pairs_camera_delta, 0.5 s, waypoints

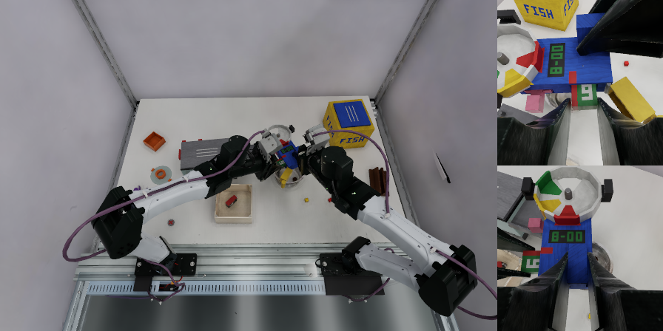R 153 -41 853, -42 -61 67, 90 -40 20, 16. L 92 -6 863, 86 -21 47, 43 77 -46, 26. Camera 966, -2 -51 -86

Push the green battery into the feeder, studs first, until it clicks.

R: position x=-1 y=-2 z=-3 rotation rx=+0.0 ry=-1.7 rz=+0.2 grip=-16 | L: position x=+1 y=-2 z=-2 rotation rx=+0.7 ry=+0.3 rz=-0.1 grip=+10
